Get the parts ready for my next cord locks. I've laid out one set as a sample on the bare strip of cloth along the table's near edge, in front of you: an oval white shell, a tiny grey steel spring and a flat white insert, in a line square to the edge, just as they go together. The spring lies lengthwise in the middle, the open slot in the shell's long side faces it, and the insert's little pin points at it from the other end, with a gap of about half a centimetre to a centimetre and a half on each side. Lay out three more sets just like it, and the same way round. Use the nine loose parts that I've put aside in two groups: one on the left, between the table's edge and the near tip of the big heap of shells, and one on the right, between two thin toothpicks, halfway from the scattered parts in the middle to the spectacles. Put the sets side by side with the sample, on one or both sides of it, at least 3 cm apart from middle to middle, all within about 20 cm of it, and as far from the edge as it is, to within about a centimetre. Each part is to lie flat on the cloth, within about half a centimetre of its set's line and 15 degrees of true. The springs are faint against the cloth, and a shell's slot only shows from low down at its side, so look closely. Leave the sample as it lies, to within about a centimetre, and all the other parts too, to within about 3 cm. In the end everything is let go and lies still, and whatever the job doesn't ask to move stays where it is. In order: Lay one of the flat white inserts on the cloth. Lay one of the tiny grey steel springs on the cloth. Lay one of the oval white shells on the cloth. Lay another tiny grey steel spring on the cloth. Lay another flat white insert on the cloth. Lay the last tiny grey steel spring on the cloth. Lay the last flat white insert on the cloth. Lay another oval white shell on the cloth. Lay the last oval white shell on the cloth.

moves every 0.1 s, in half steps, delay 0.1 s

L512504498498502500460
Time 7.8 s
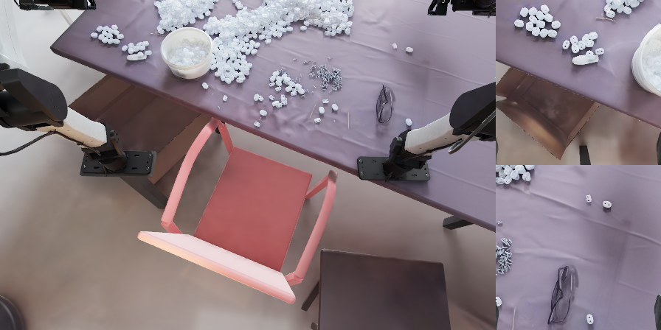C568 R615626393503586551600499497098 L394628399505587548600497496098

L525510495498502500460
L554522489494506501460
L575526484494508501476
L602530477494510503488
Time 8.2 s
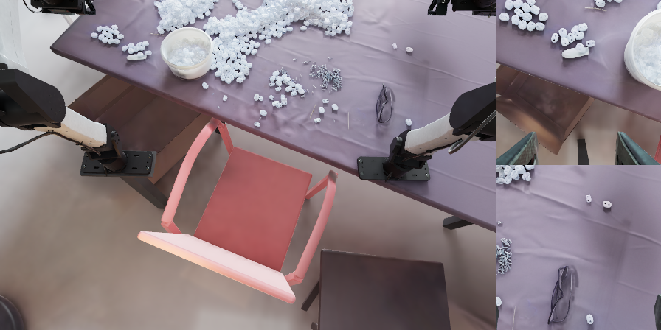C568 R615626393503586551600499497098 L400632398507590543599496491043

L614534475494508503500
L631542473494506503500
L637548474492504503500
L645554473492502503500
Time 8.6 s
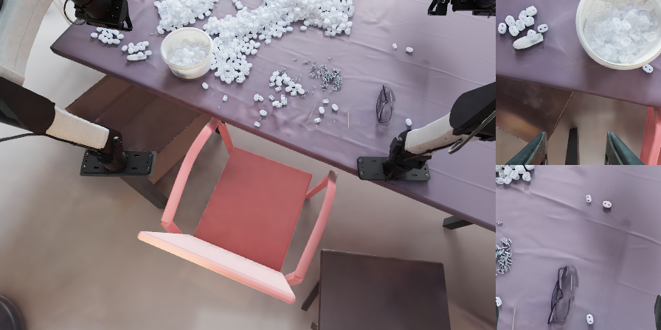C568 R615626393503586551600499497098 L423640393511593536597498476036

L650564478489500505500
L651566476487500506500
L650564478487500506500
L644554481491500505500
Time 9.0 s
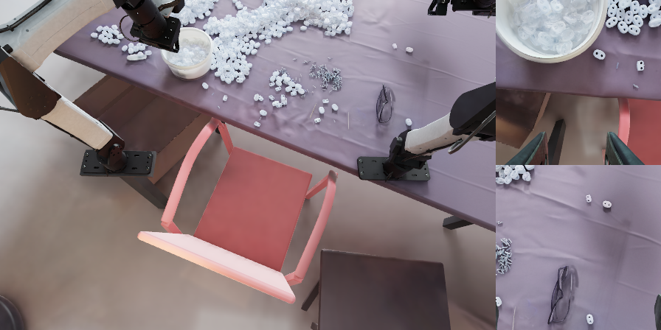C568 R615626393503586551600499497098 L449652387510596525594500465036

L643538489494502499500
L628524493498504498500
L616518495499504496500
L589508496499502494500
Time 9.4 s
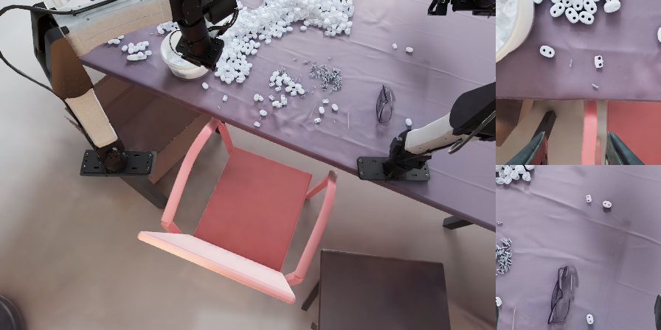C568 R615626393503586551600499497098 L471662383505598518592503460036

L567500499501502494500
L542490502501500492500
L528486502501498492500
L520486503501498492500
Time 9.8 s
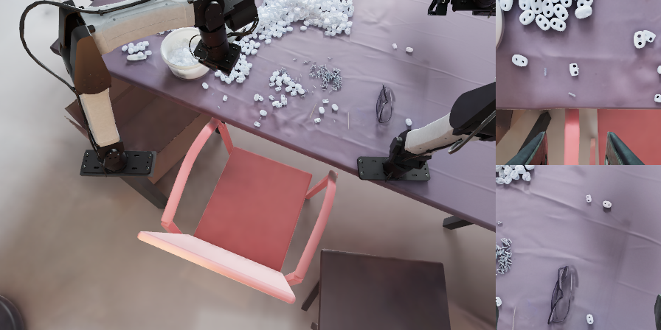C568 R615626393503586551600499497098 L479665382505599516591503458036

L520486503501498492500
L518486500501500492500
L518486500501500494500
L516490500
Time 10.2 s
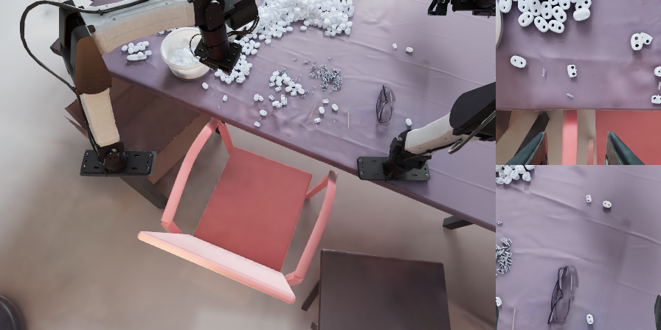C568 R615626393503586551600499497098 L480664382506598517591502459036

L510494499
hold
hold
hold
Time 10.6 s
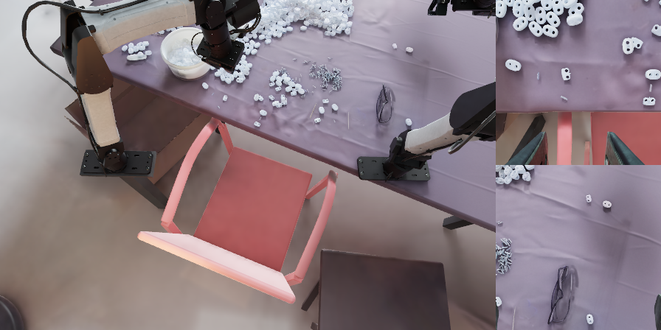C568 R615626393503586551600499497098 L481663382508598517591500459036

hold
L497514504500516500500
L495530507500534498500
L490564515502574502500
L476590515501606510500
L473600523504630515500
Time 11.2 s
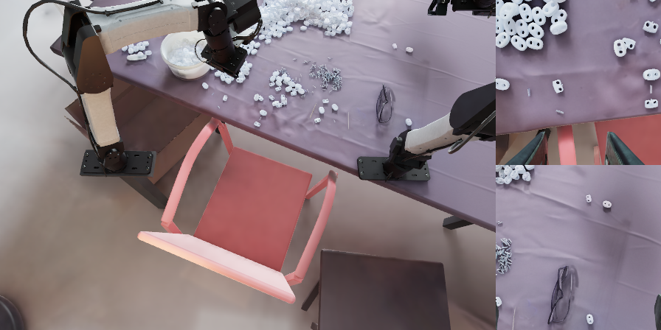C568 R615626393503586551600499497098 L484671384512598515581499442036

L474606525508644517500
L478612515505650523500
L473624506501652534500
L472604498498628532500
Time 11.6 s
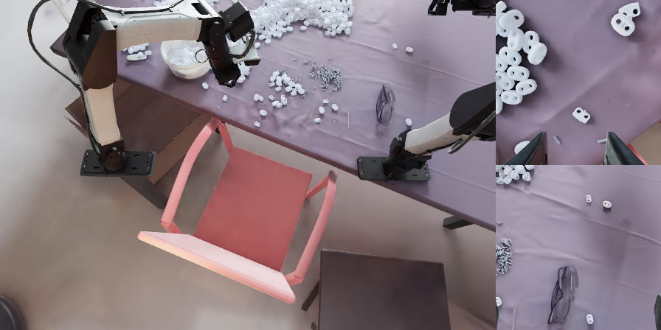C568 R615626393503586551600499497098 L483686390513599510529506405036

L473578494495604526500
L476544497496566514500
L480524499497538508500
L482514500497520504500
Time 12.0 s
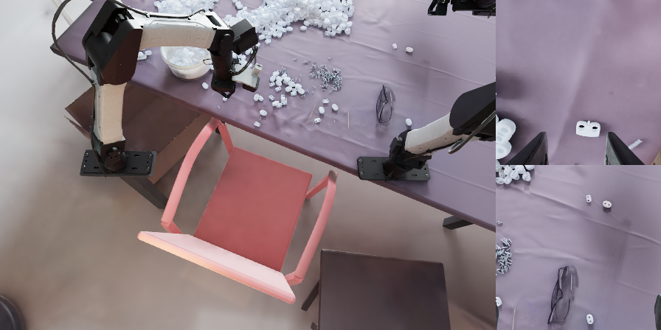C568 R615626393503586551600499497098 L482696389504600504481505402036

L482512500497510504500
L482512500497506504500
L482512500
L484512500
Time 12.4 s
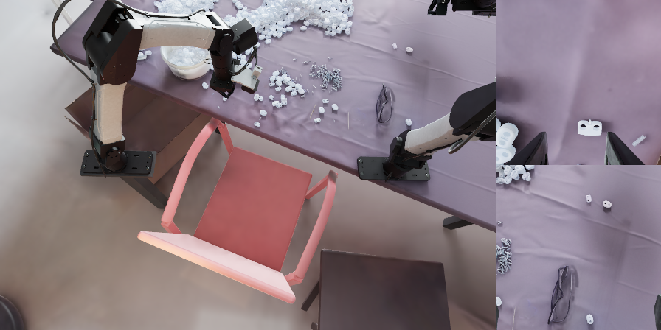C568 R615626393503586551600499497098 L481697389504600504476505403036

L490508499
L496504499
hold
hold
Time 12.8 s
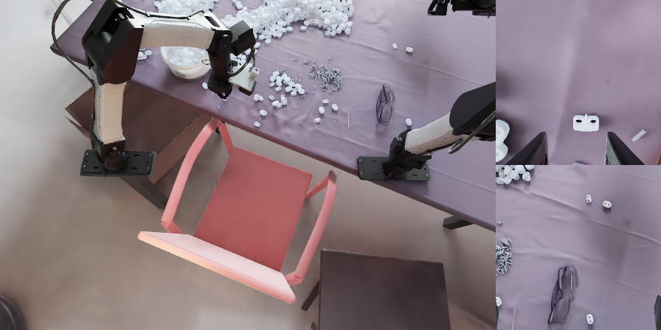C568 R615626393503586551600499497098 L480698389502600503475503403036

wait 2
L498510498496498501500
L496522497495496505500
L495532495493496507500
L495536495493498509500
L497526496495498505500
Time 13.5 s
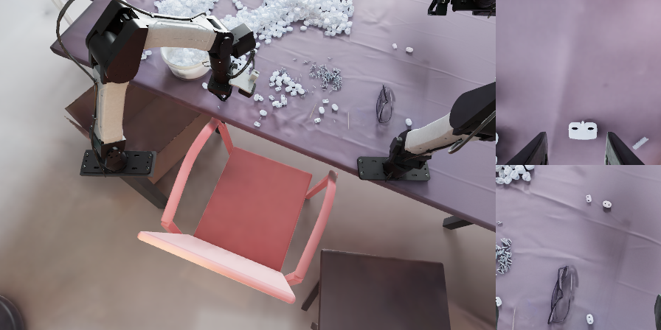C568 R615626393503586551600499497098 L479701389500600500475500403036

L498516498
L500508500
L500508500
L500508500
L500508500
L500508500
L500508498
L500508498
L500508500
L500508498
L500508500
L500508500
L500508498
L500508500
L500504500
L500502500
L500502500498498502474
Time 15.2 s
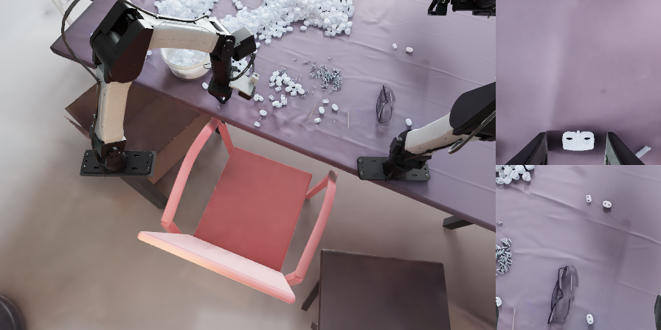C568 R615626393503586551600499497098 L478703388498600499475499403036

L500502500498498502474
L500502498498498502487
L502502498500498502495
L502502498500498502495
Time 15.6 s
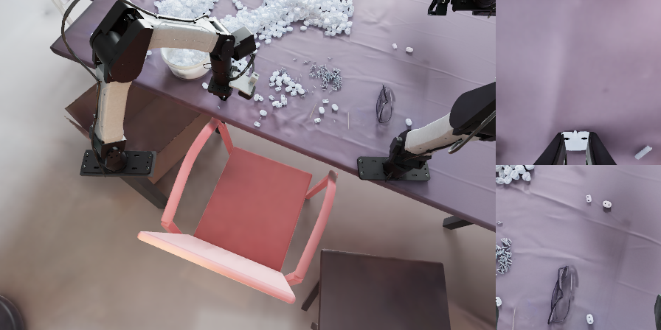C568 R615626393503586551600499497098 L478703389498600499475499403015

L502502498498498502495
L508484503503498496505
L511464506507498491500
L518448504510494487500
L524430505513492481500
L546424476509454481500
L563424448504420482500
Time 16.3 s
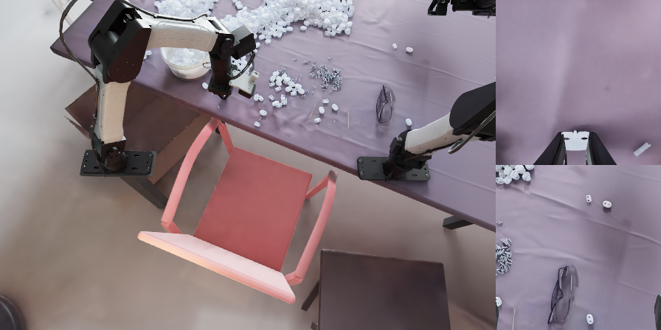C568 R615626393503586551600499497098 L479701389500600500479500402015

L586448417498382484500
L600464402496356483500
L582486416495336489500
L562508432492326497500
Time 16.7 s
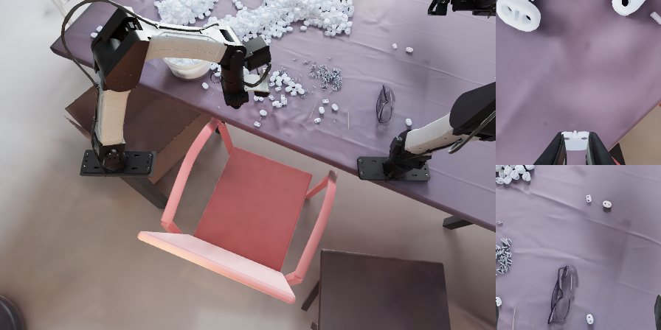C568 R615626393503586551600499497098 L489697375504600501528500404015

L532526460492344503500
L515530480493368507500
L509518493497412504500
L510506499502450502500
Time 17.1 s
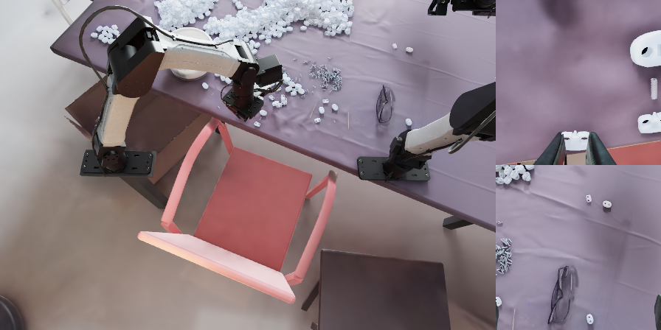C568 R615626393503586551600499497098 L492703367499600498583500444015

L512498500502474498500
L512496502504488499500
L510496501504494499500
L510496501
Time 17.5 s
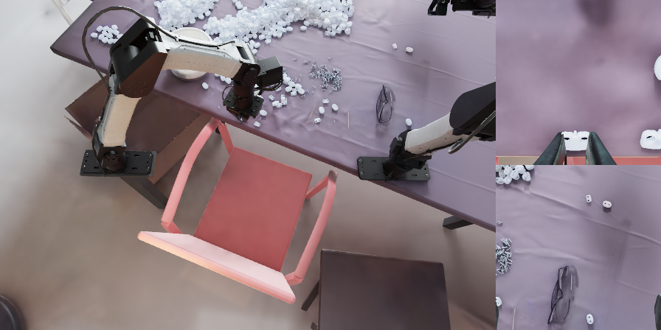C568 R615626393503586551600499497098 L492703367498600497591500458015

L510498501
L510496501
L510496499
L508496499
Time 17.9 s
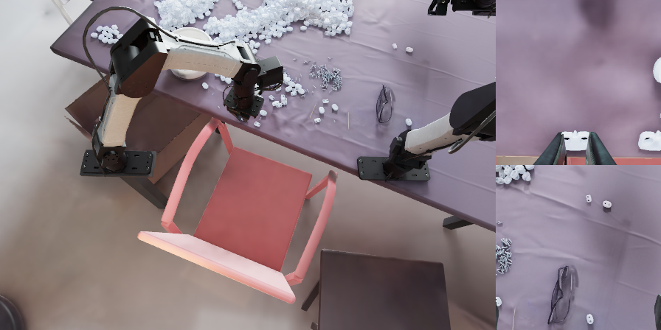C568 R615626393503586551600499497098 L493703367498600497591500459015

L506498501
L504498503
L503498504
L501498504
L501498504
L502498502
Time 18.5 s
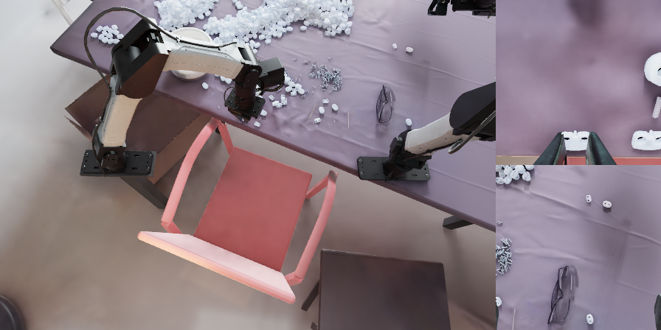C568 R615626393503586551600499497098 L493703366499600498591500459015

hold
hold
L500498502500500500519
L500498500500500500519
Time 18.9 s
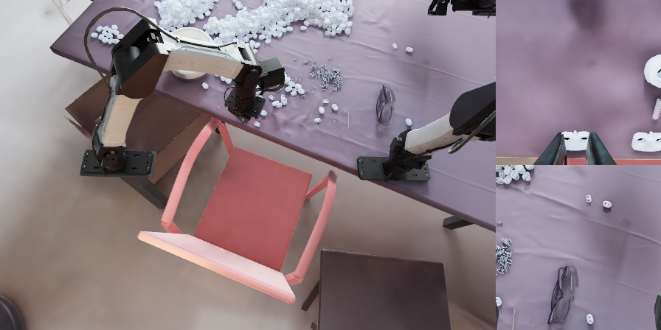C568 R615626393503586551600499497098 L493703367499600499591501459018

L500498500500500500511
hold
L504480503503500494500
L508460503503500490500
L505444509506496485500
L504426515507492479500
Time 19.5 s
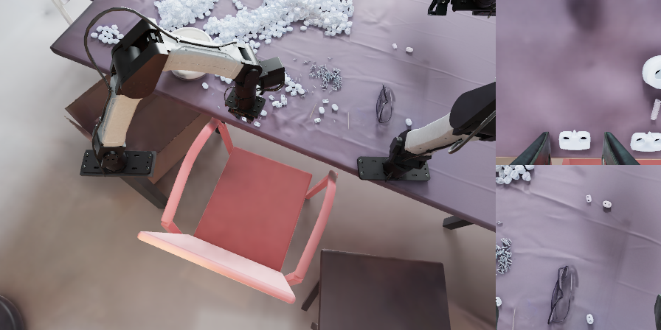C568 R615626393503586551600499497098 L494703367499600499591500459033

L457428539505452478485
L407446560500414484485
L372486568491376495492
L375516560486358500500
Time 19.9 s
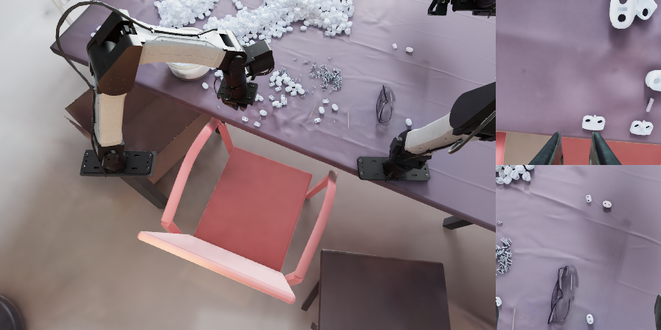C568 R615626393503586551600499497098 L488694373508600503598492482019

L414530525486370502500
L447530501487386504500
L475514493494422501500
L481508493496452501500
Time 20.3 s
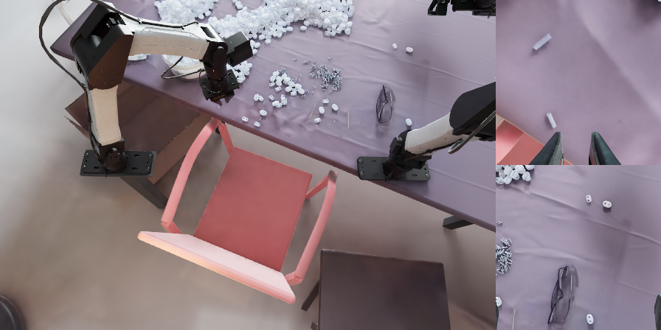C568 R615626393503586551600499497098 L477698378505600503591495542018

L479508493496476501500
L479508493498486502500
L479506491497492504500
L479504491497494504500
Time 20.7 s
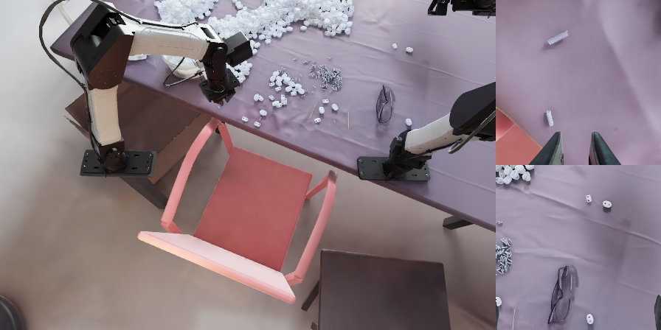C568 R615626393503586551600499497098 L477699378505600503584495554018

L485500494
L490496497
L496492499
L500492502
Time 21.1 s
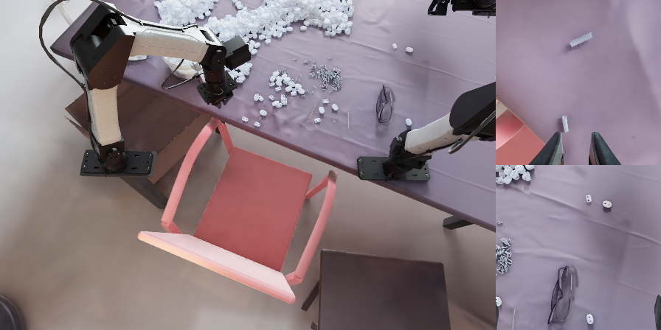C568 R615626393503586551600499497098 L475700377503600502583497556018

L500494502
hold
hold
hold
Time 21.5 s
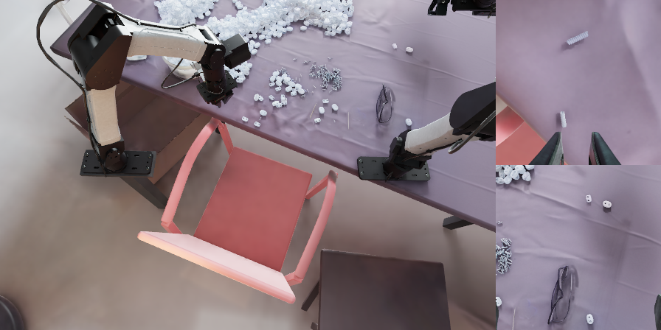C568 R615626393503586551600499497098 L475699377504600502583496556018

L496508497498496502500
L493518495497492504500
L491524495495492505500
L491530495495494507500
L494528497495496507500
L495530495495498507500
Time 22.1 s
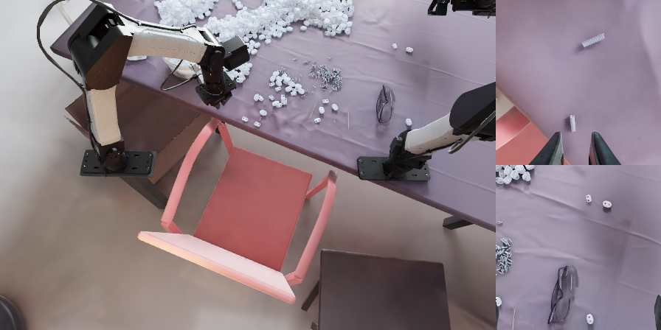C568 R615626393503586551600499497098 L474700376502600502581497558018

L494528497495498507500
L494528497495500507500
L494528497495500507500
L494526497495500507500
L496526497495500505500
L496520497
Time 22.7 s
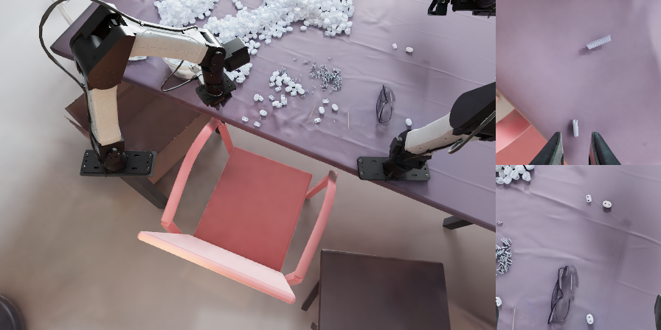C568 R615626393503586551600499497098 L474702376501600500581499558018

L500510500
L502504500
L502504500
L502504500
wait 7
L500504500500500500495
L500504500500500500495
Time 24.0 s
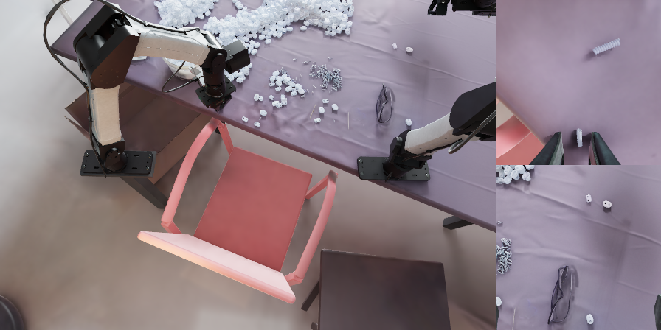C568 R615626393503586551600499497098 L473703376500600500581500558017

L498504498498500502494
L496504497498500502495
L496504497498500502495
L497504496497500504495
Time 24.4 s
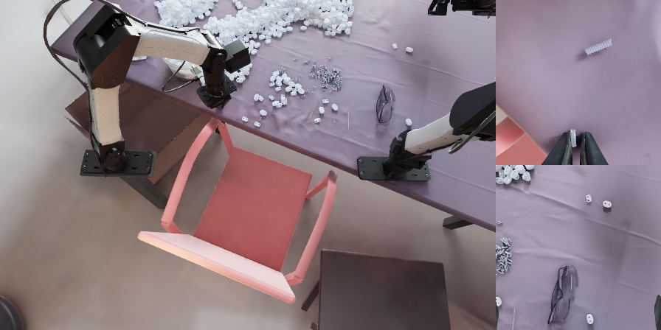C568 R615626393503586551600499497098 L474703377501600500581499559007

L495504495497500504495
L495504495
L500486498502500498500
L506466501505500493500
L514450502508502487507
L522432503513504481500
L558424488512524483500
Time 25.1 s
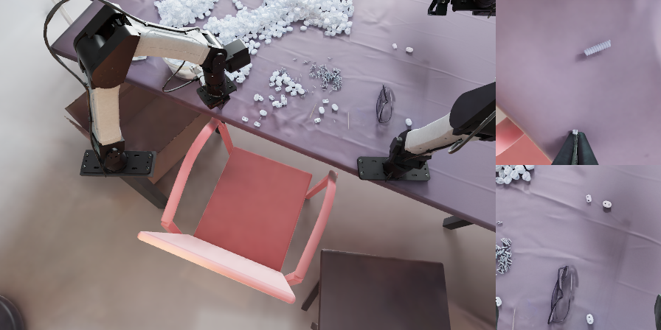C568 R615626393503586551600499497098 L474703377501600500581499559001

L595420472510544485500
L643432455510570489500
L669454442507586493500
L668480434506596499500
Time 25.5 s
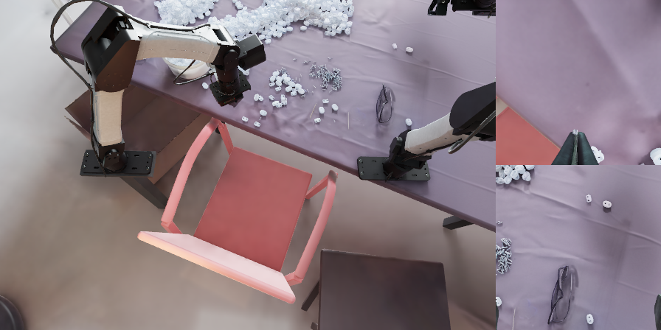C568 R615626393503586551600499497098 L489696373505600502591494541001

L664484435506600499500
L632492447504602499500
L600502459504602499500
L554504473502584500500
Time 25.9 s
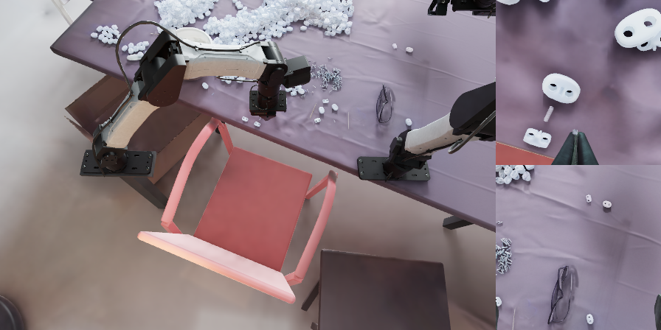C568 R615626393503586551600499497098 L511700364501600500600499494001

L526504483500568500500
L514492488500546500500
L510496487500530500500
L510496485500518500500
